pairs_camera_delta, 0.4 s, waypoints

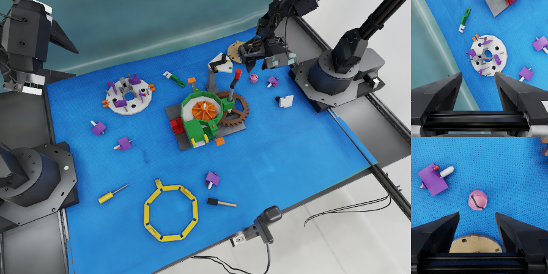R 175 -234 787, -3 45 89, -96 24 -15, 46. L -269 -149 462, 40 1 92, -17 98 6, 40. Camera 646, 2 -46 -89

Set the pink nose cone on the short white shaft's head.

R: position x=-1 y=+22 z=+37 rotation rx=-0.6 ry=+2.7 rz=+5.2 grip=+1 | L: position x=+0 y=+0 z=+0 rotation rx=+0.0 ry=+0.1 rz=+0.0 grip=+1
